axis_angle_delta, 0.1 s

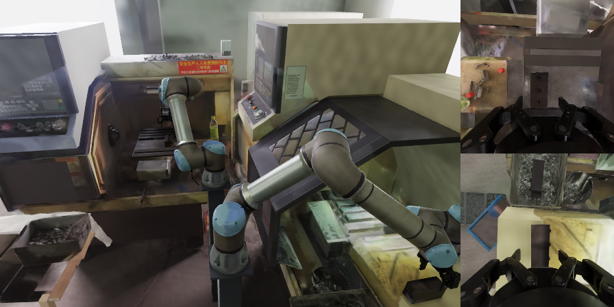R 732 -465 319, 0 0 -100, -6 100 0, 88. L -295 997 379, -1 1 -100, -100 -1 1, 83. Camera -108 -1063 1223, 13 88 -47, 99 -14 0

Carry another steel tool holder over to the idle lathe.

right position: -0.2 0.1 -1.6; rotation: 0.01 0.98 0.20 0.2
left position: 0.0 0.0 0.0; gripper: 8.4
